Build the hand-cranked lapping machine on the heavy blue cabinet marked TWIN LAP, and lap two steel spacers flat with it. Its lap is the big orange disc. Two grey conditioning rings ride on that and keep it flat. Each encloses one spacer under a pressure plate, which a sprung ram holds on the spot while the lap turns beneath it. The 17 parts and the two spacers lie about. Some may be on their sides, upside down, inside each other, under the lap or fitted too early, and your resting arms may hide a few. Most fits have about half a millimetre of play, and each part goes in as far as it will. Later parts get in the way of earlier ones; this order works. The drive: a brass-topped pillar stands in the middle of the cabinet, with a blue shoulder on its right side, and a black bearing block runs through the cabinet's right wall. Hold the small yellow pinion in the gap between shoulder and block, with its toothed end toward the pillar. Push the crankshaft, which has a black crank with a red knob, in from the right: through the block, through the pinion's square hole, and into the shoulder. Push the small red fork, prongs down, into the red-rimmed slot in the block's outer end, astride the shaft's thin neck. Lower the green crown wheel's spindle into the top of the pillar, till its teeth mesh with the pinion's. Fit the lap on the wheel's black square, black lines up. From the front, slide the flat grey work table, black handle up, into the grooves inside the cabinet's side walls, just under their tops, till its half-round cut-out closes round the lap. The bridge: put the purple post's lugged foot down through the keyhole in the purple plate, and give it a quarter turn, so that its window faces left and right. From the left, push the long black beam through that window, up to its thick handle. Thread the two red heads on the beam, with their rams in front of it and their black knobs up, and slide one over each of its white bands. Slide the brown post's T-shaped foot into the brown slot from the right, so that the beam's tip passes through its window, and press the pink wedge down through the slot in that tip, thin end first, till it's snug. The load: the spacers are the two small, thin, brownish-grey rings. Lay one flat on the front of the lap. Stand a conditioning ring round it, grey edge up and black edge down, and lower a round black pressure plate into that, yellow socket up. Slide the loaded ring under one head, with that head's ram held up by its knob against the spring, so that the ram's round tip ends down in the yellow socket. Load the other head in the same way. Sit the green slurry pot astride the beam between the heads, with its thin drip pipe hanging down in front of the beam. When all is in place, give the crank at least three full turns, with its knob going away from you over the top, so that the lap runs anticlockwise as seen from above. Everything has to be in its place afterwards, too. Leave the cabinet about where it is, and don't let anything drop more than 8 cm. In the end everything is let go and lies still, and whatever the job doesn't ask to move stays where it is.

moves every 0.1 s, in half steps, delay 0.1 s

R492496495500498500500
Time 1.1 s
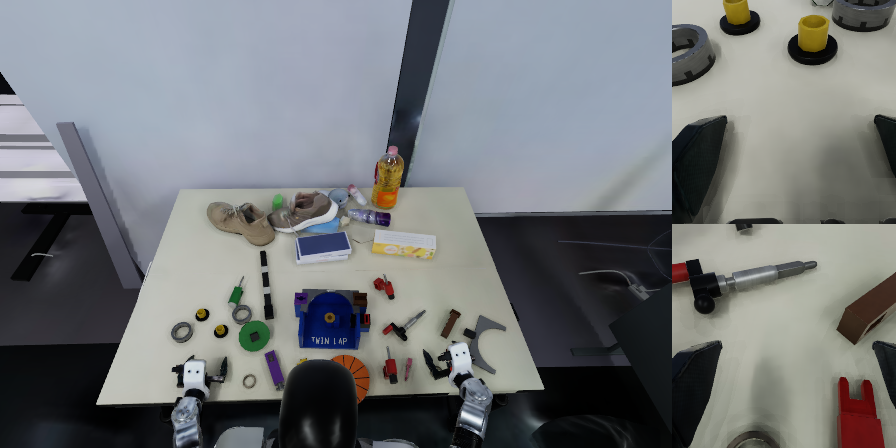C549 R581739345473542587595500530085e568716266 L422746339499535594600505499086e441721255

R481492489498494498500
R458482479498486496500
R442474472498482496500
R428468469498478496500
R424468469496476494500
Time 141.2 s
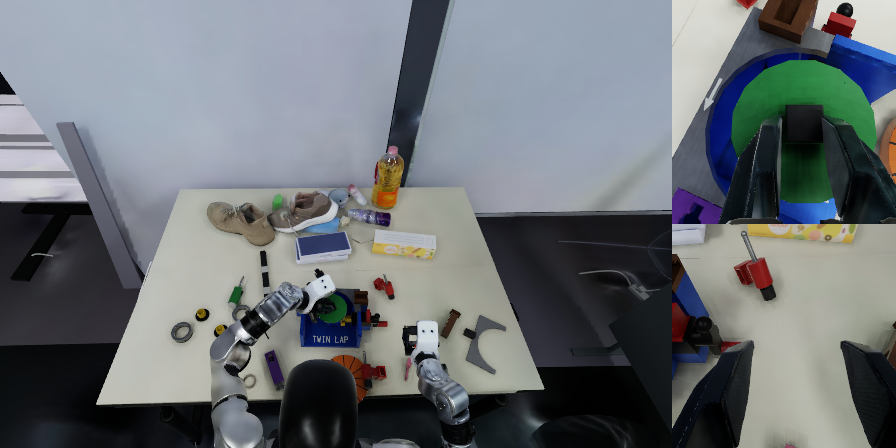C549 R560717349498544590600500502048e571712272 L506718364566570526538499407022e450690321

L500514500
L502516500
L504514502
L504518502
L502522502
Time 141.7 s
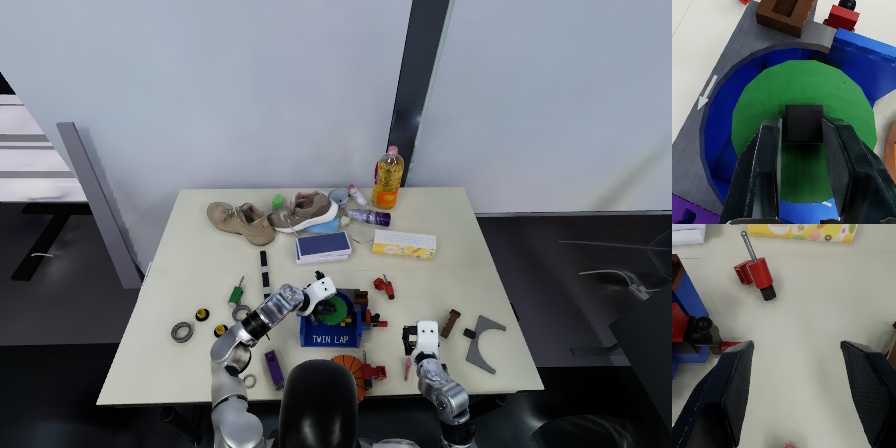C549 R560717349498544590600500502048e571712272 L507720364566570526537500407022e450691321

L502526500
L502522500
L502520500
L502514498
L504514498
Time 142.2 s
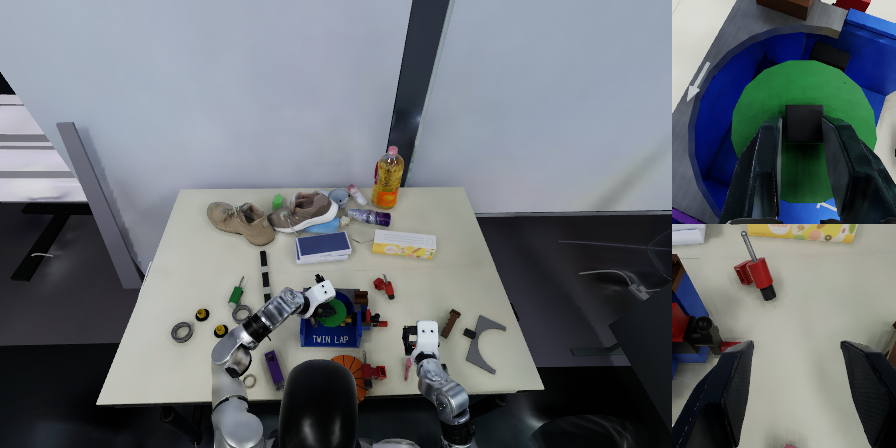C549 R560717349498544590600500502048e571712272 L507725364566571527538500407022e450694321

L502516500
L502514500
L502512500
L504508498
L504506498
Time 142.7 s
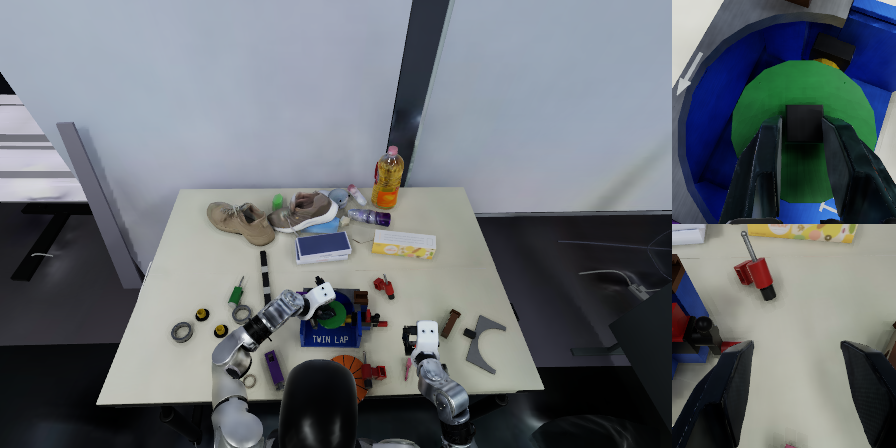C549 R560717349498544590600500502048e571712272 L506728364566571527538500407022e450695320

L502504498
L502502498
L504502498
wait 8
L502502498500502498520
L502502500500502498520
L502502498500500500516
L496502500
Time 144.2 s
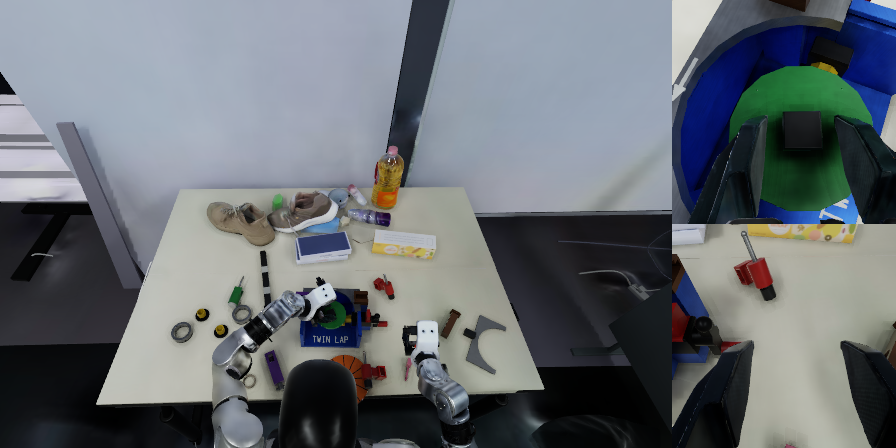C549 R560717349498544590600500502048e571712272 L508728364567569527537500407040e450696320

L494502500
L496500498
L496500498
L496500498
hold
L496500498
hold
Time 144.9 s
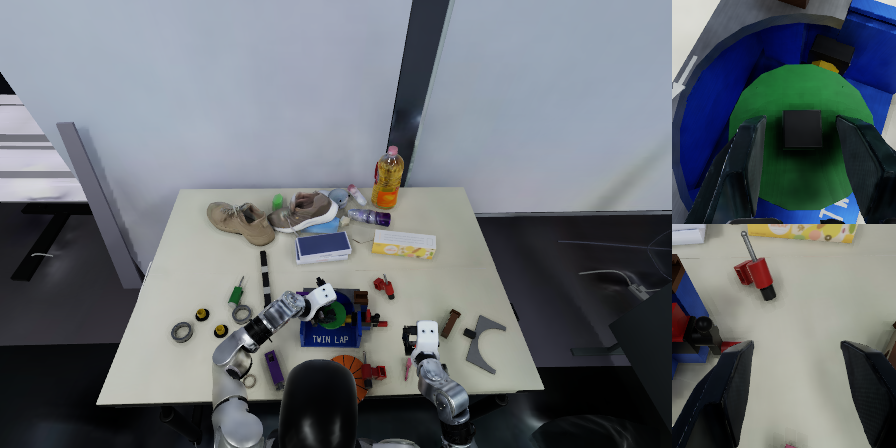C549 R560717349498544590600500502048e571712272 L507728364566570527537501407040e450696320

L492494499
L488488497
L473474490
L465462482
L469460480
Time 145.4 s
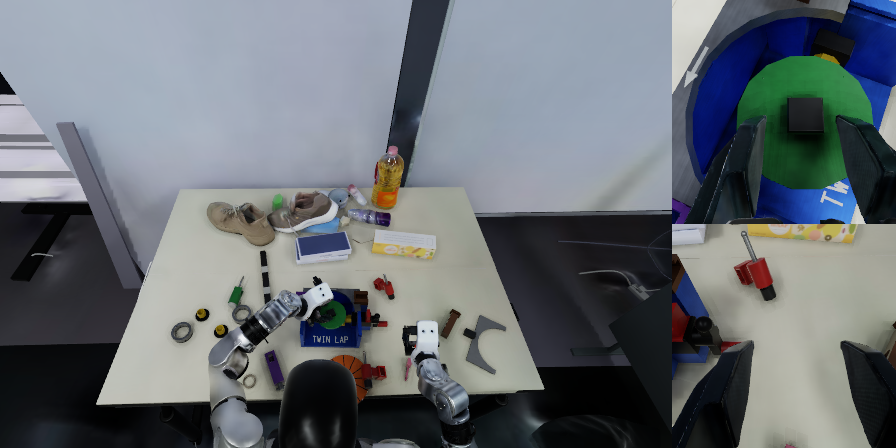C549 R560717349498544590600500502048e571712272 L504726364565570528538502408040e448695319

L473466482
L489480481498506498500
L497492482498510500500
L506504472498520504500
L503512464501526508500
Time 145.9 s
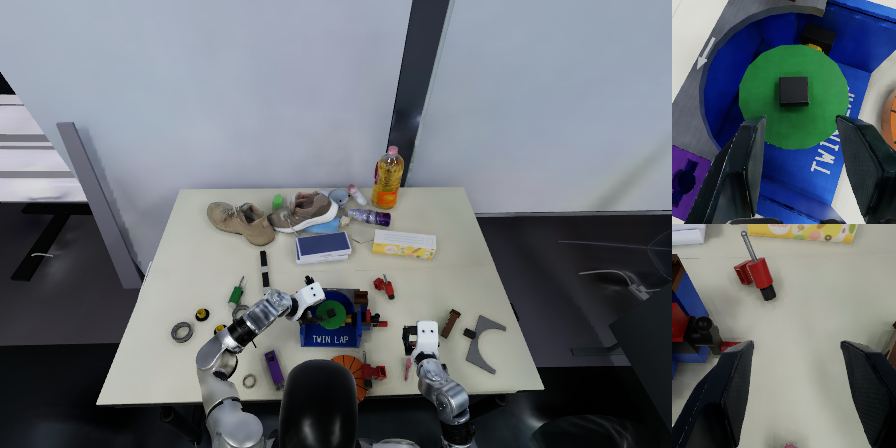C549 R560717349498544590600500502048e571712272 L500721360567571525534500406040e442692318

L505514454503534510500
L506516447503540512500
L508520441503544514509
L506520441503546514509
L508518441503546514511
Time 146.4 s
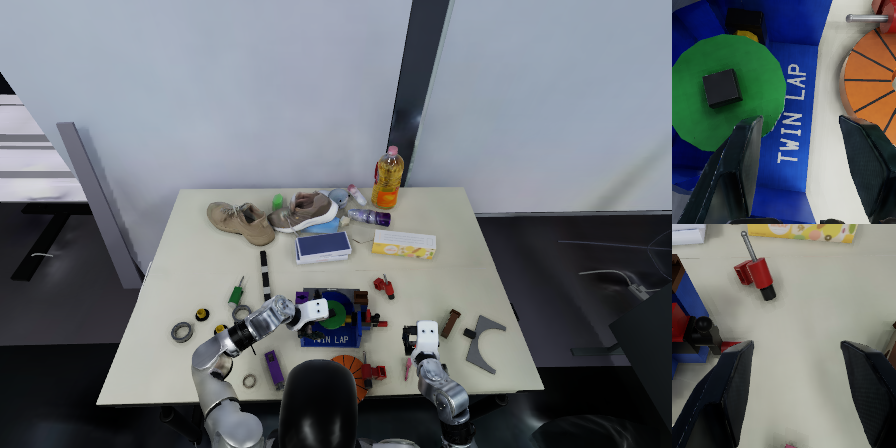C549 R560717349498544590600500502048e571712272 L501724350566575508511502401044e441691317

L506518441503544514507
L506520441503544514510
L506520441503544514507
L506520443503544514509
L508520439503546514506
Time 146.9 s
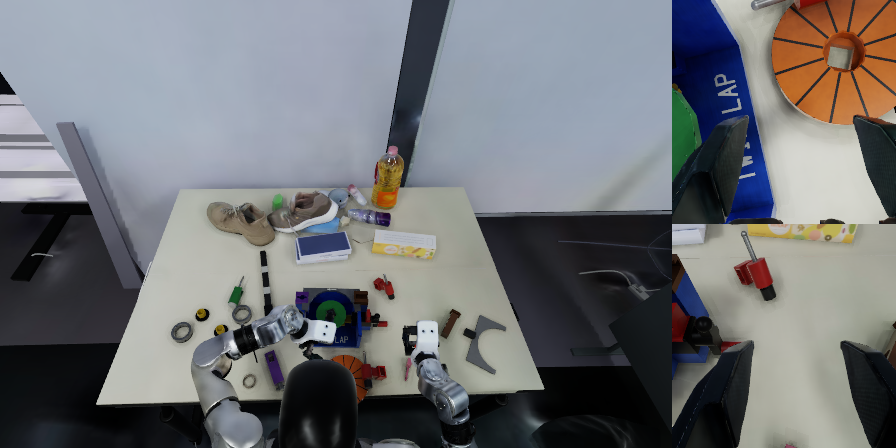C549 R560717349498544590600500502048e571712272 L503729335557581486473503404062e441690318

L503514462503530508500
L502512466501526508500
L502512468501524508500
L502514466501526510500
L500508478502518506500
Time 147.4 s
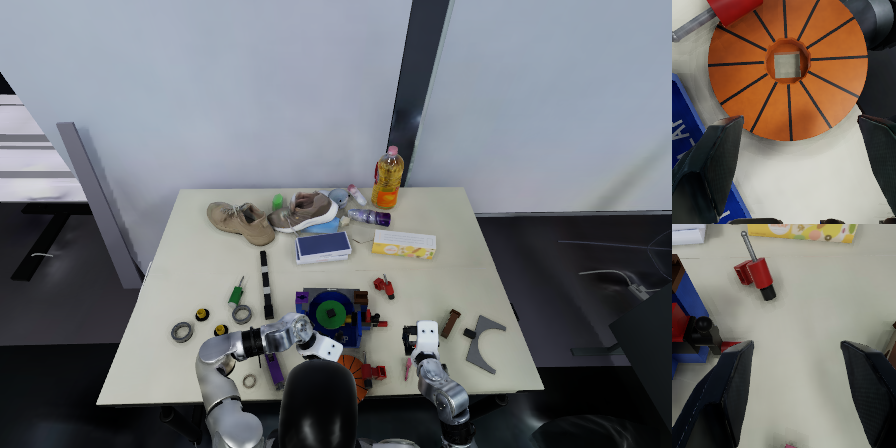C549 R560717349498544590600500502048e571712272 L505732326547584474451501413066e444690319

L501506484502514504500
L501506486502512504500
L501506484500514506500
L501506486500512506500
L501504488500510504500
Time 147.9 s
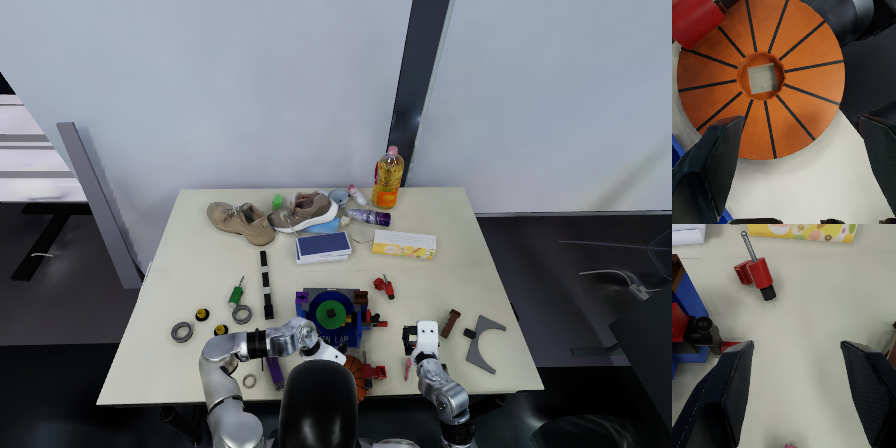C549 R560717349498544590600500502048e571712272 L505733321541586470441500419066e445690320

L501506488500510504500
L501504488502512504500
L499504492502508504500
hold
hold
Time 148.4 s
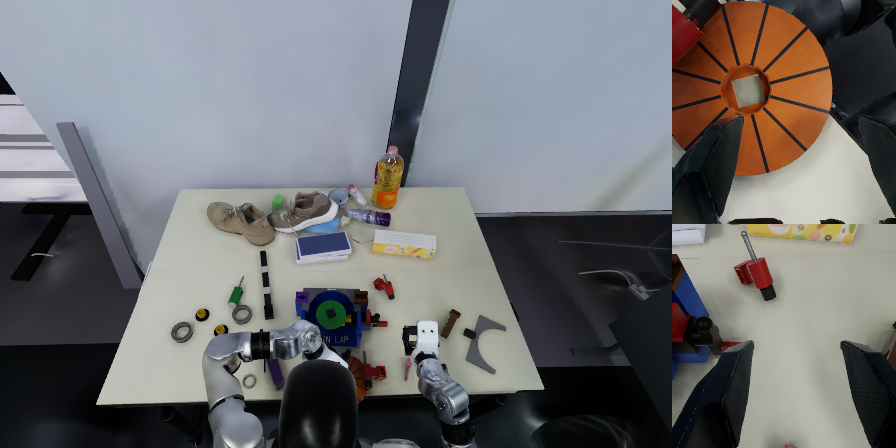C549 R560717349498544590600500502048e571712272 L505734319537587467435499424066e447690320

hold
hold
L502506500
L506514496500500498500
L511526491
L513538487498500498500
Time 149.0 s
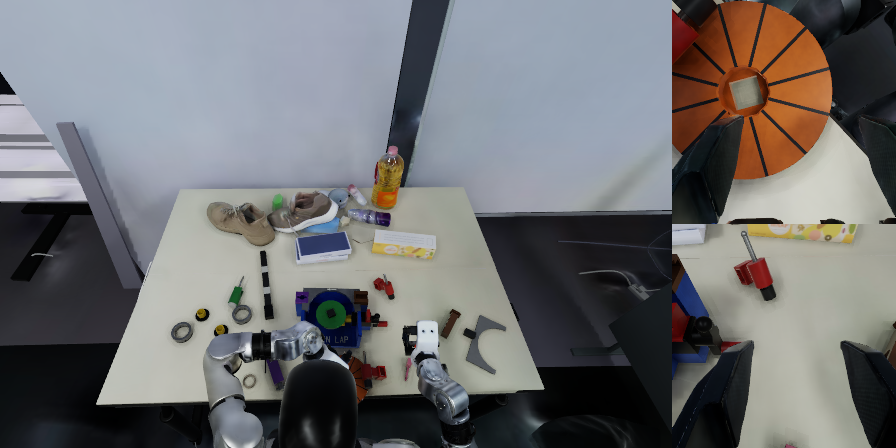C549 R560717349498544590600500502048e571712272 L506735318536587467435499424066e447690320

L515540485
L513538489
L510530493
L506522496
L502514498
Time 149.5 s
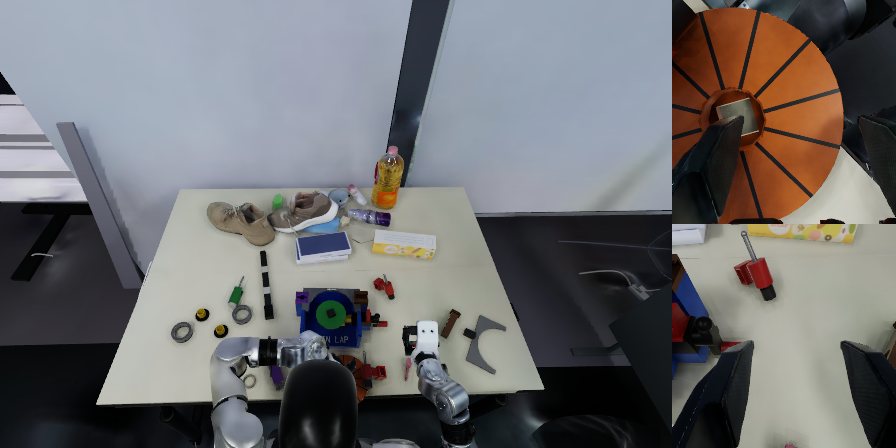C549 R560717349498544590600500502048e571712272 L509743315537587466434499425066e450695320

L500508498
L500506500498500500460
L498504500498500500460
L498504498498500500460
L500504498498498500460
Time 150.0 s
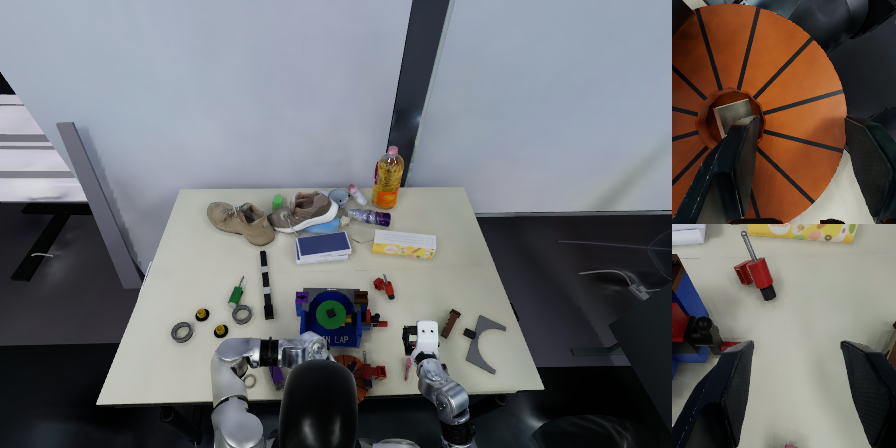C549 R560717349498544590600500502048e571712272 L509744315537587466434499425048e450695320

L498504498498498500460
L498504498498498500460
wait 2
L492502499
L484500501
L472490502
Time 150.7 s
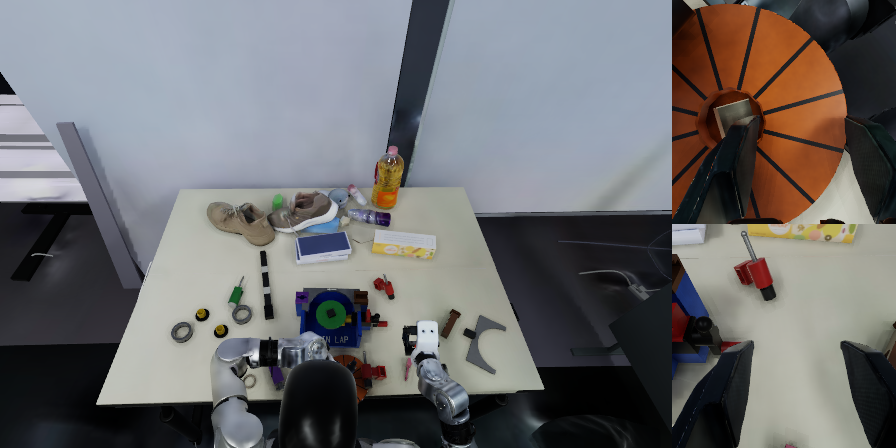C549 R560717349498544590600500502048e571712272 L509743315537587466434499425048e450696320

L464478505
L472460502
L488444497500504496490
L498446496502504494490
L500456500
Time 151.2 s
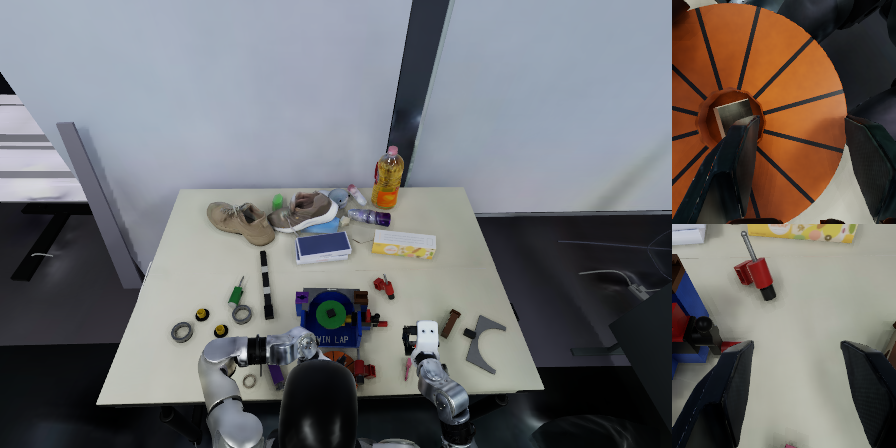C549 R560717349498544590600500502049e571712272 L502738316536587467435498424048e444692319

L502474498
L504484500
L504490500
L504490502
L504490502
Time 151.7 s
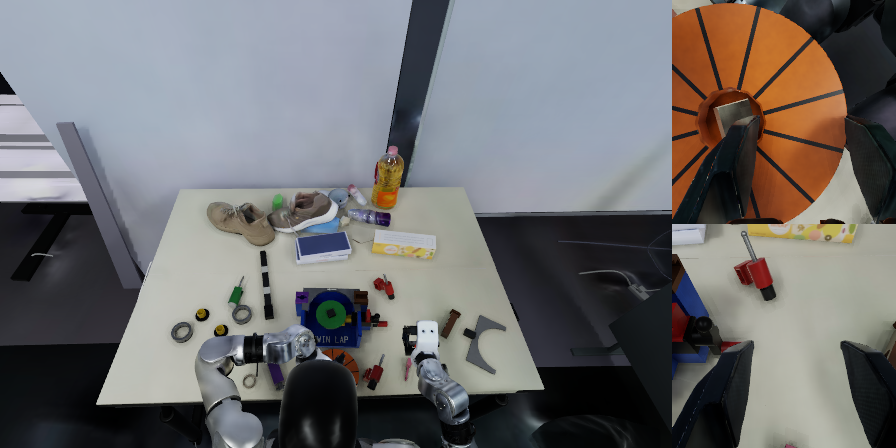C549 R560717349498544590600500502049e571712272 L502735316537587467435498424048e443690319

L504490502
L504490502
L504490502
L504492500
L504494500
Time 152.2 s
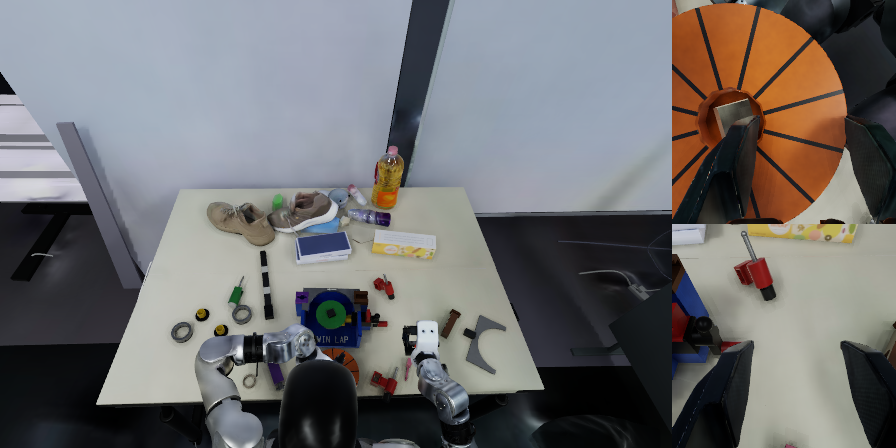C549 R560717349498544590600500502049e571712272 L502735316537587467435498424048e443689319

L504494500
L504494502
L504494502
L504494502
L504494502
L504494502
L504496502
L504494502
L504494502
L504484500500498498490
L504474500500494498490
L506456504500482498490
L507442508500474498490
L510434521500464500490
L510430531500460500490
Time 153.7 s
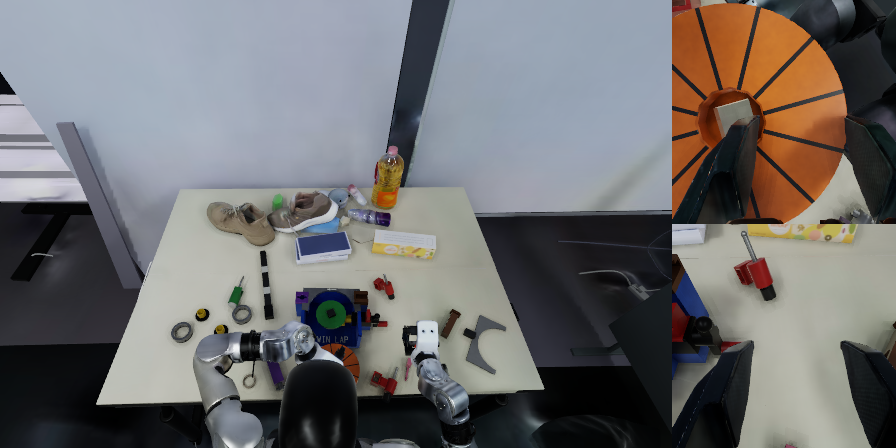C549 R560717349498544590600500502049e571712272 L502727317540587471444498417048e443686319

L511438545500454500490
L512446553500454498490
L511454565500452500490
L511458573500452500490
L512468581500452500490
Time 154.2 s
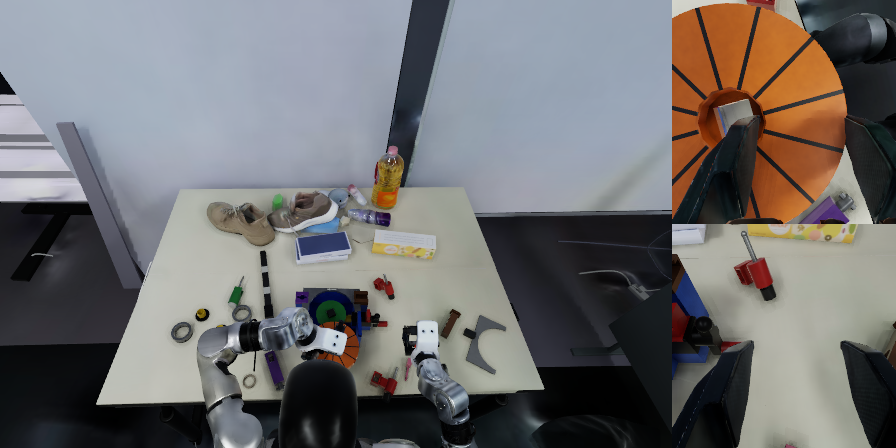C549 R560717349498544590600500502049e571712272 L505716327546588485473498404048e446680321

L510476585500454498490
L507484564502468498490
L504494560504474500490
L504502556504478502490
L506502556504480500490
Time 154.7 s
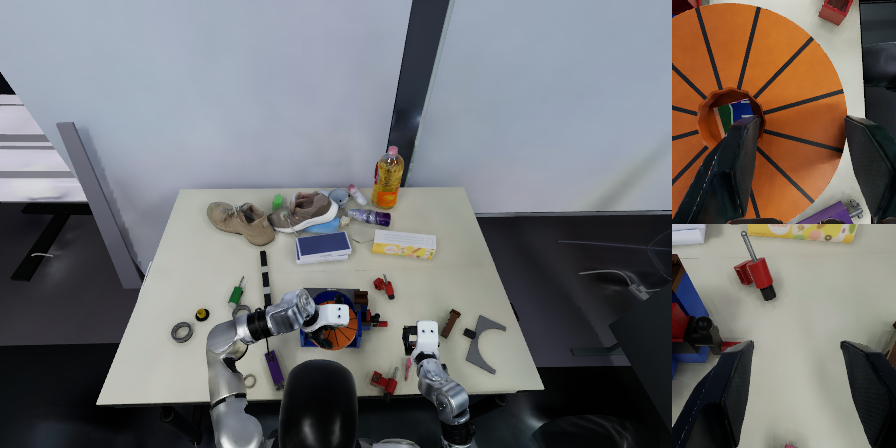C549 R560717349498544590600500502049e571712272 L507714340548588495498496400048e451678322

L504500550506484500490
L503500540506488500490
L502502532506492500490
L502502530506492500490
L502502526506494500490
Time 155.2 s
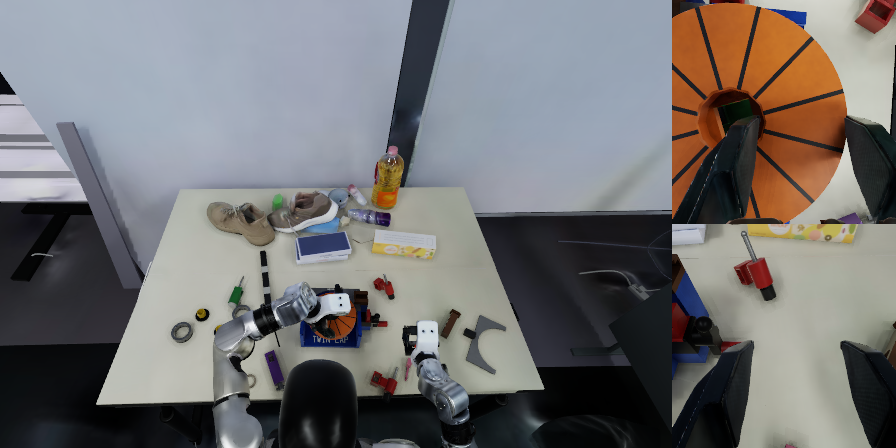C549 R560717349498544590600500502049e571712272 L507716347548588500508496400048e454678323

L502504524504494500490
L499502520504496502490
L499504516
L499506512
L501502510
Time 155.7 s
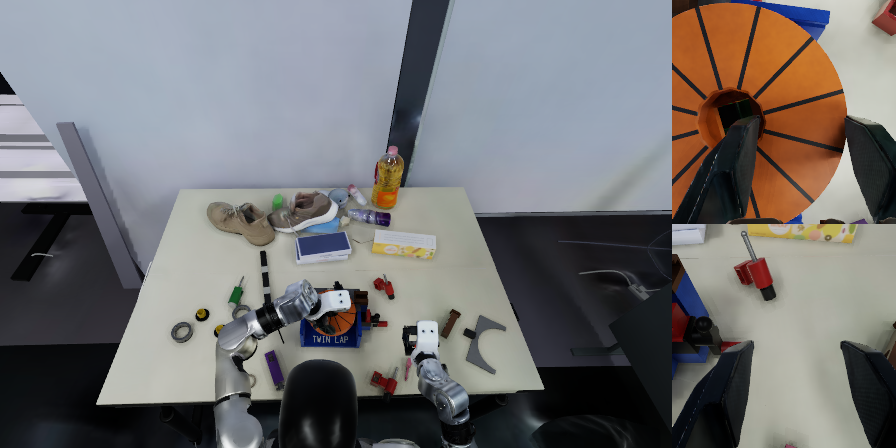C549 R560717349498544590600500502049e571712272 L507717350548588502511497401048e455679324

L501500508
L501496508
L501496508
L500496506
L500496506
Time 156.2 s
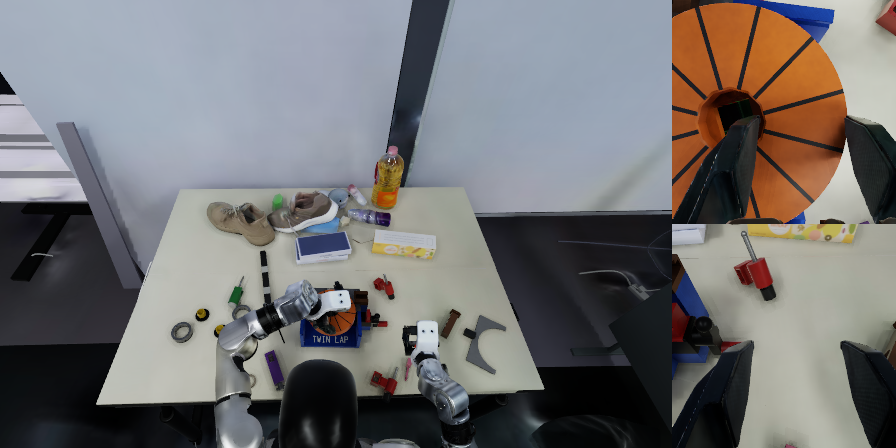C549 R560717349498544590600500502049e571712272 L508718351548588502511497401048e456679324

L500496504
L500496504
L500496504
L500496504
L500496504
L500496504
L500496504
L500496504
L500500506
L500502506502498498490
L500510506
L498514506
L500512506
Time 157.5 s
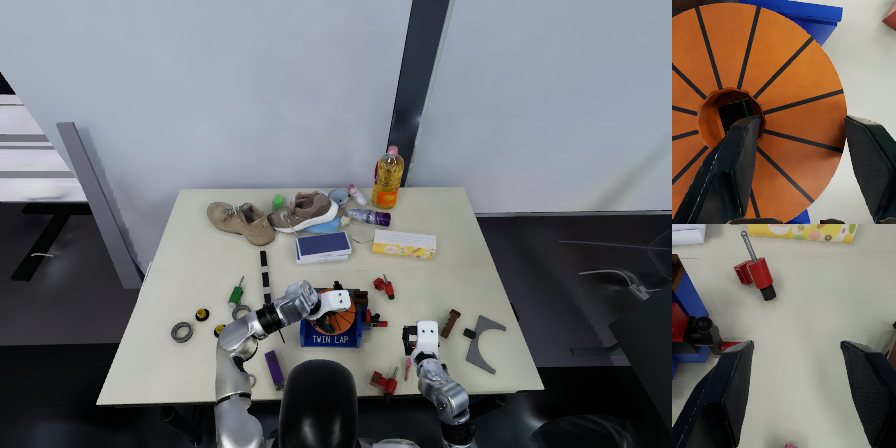C549 R560717349498544590600500502049e571712272 L507719351548588504512498401048e456680324

L501510508502500498490
L501512510
L499510510
L499506510
L501504508
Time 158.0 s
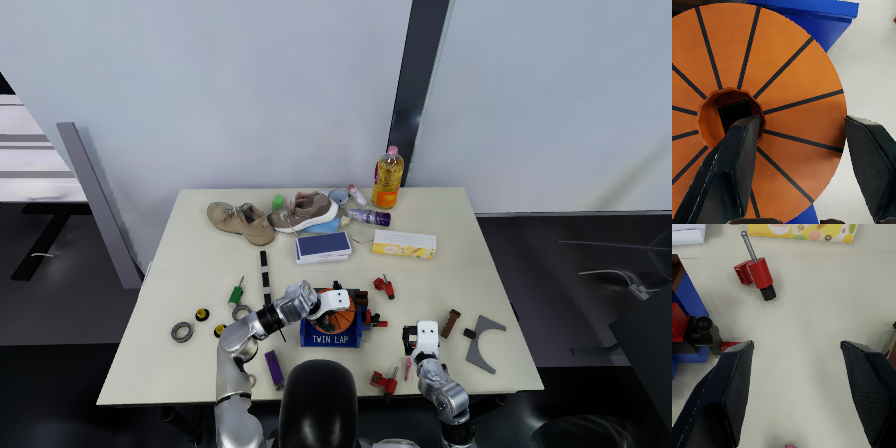C549 R560717349498544590600500502049e571712272 L507721353549587505512499401048e456682324

L500504504
hold
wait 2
L498502498502502500490
L498504496
L498504496
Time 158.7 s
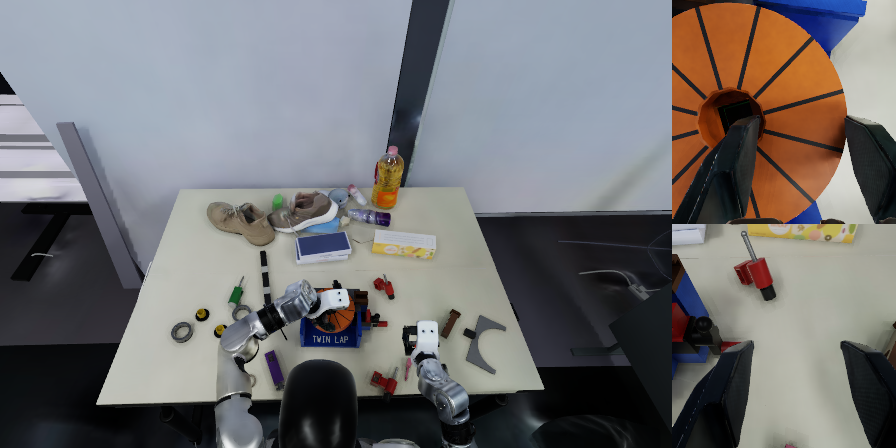C549 R560717349498544590600500502049e571712272 L507722354549587505512499401048e456682324

L500504498
L500506500
L500508500
L502510500
L502510500
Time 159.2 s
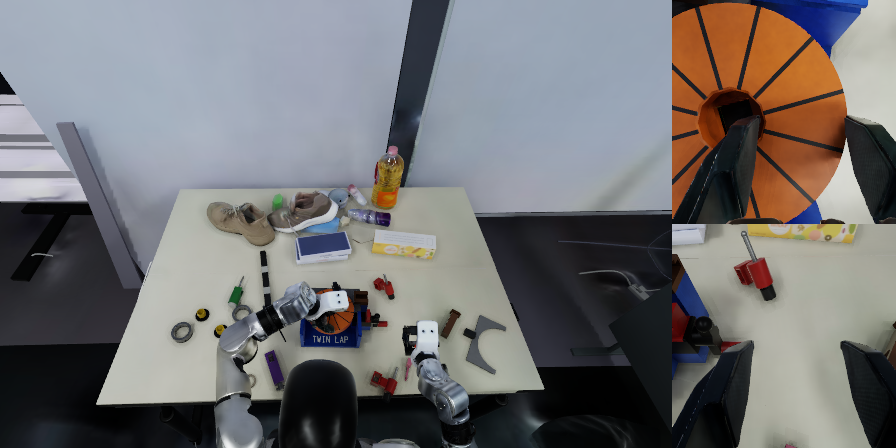C549 R560717349498544590600500502049e571712272 L507724354549587505512499401048e455683324

L502512500
L502512500
L502510500
L502508500
L500506500
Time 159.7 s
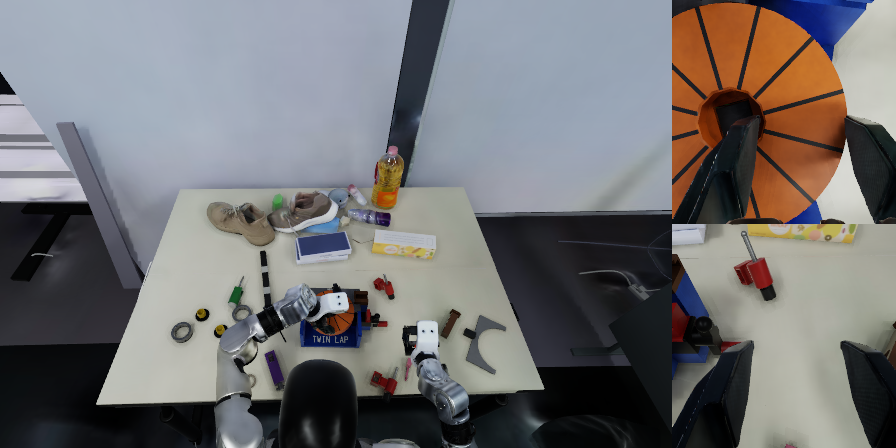C549 R560717349498544590600500502049e571712272 L507725354549587505511499401048e455684323

L500506500
L500506498
L500506498
L500506498
L500506500
L500506500
L500506500
L500506500
L500504498
L500504498
L500504498
L500504500
R510506499500504502500 L500504500500500500514
R520510501500506502500 L500506500500500500507
R542520501498514502500 L500504498500500500505
R560528504498522500500 L500504496
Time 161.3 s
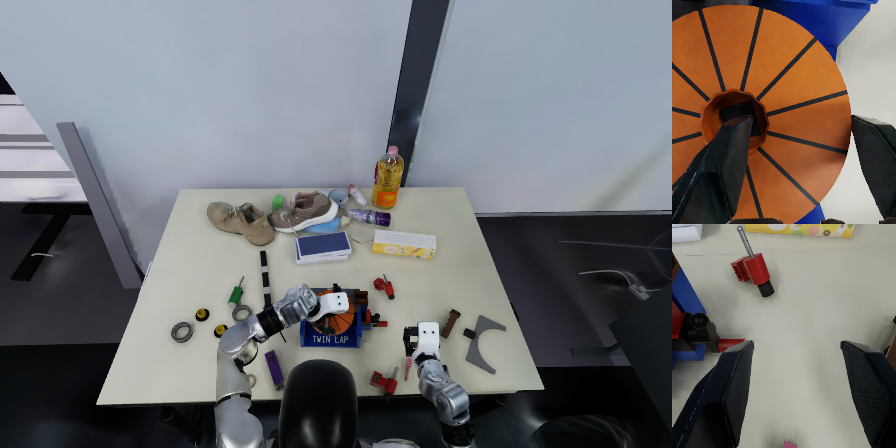C549 R562718349499545589600501500049e571712271 L507726354549587506511501401055e455685323

R572536503498526500500 L500502496
R576538503498528500500 L500502496
R568536501498524500500 L500502496
R568536501496524500500 L496496494
R574538501496526500500 L494492494
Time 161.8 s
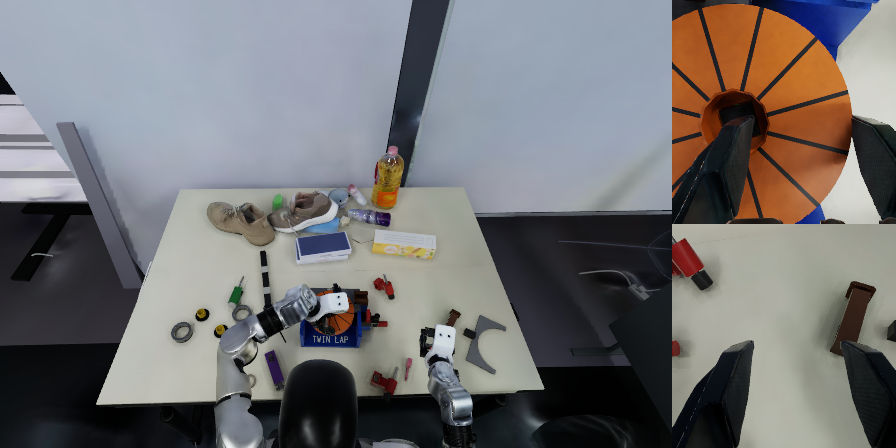C549 R575725349513547587599502484049e570713269 L507726354549587506511501401054e455685323

R570538501496526500500 L492488495
R570536503498526500505 L488474495
R568534503498524500505 L484464495
R562532504498522500500 L481462493
R542520501498514500500 L491474491
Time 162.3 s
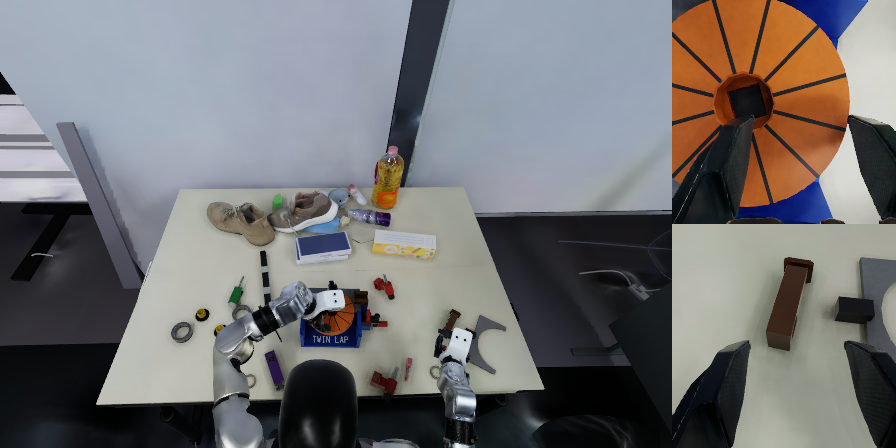C549 R591735349530550581593502464053e569715270 L504722355548587507512501401054e453682323

R534516502500512500500 L493478490
R530512502500510498500 L495480492
R530510504500510498500 L494478494
R524510504500508498500 L496482494
R520508503500506500500 L496484494
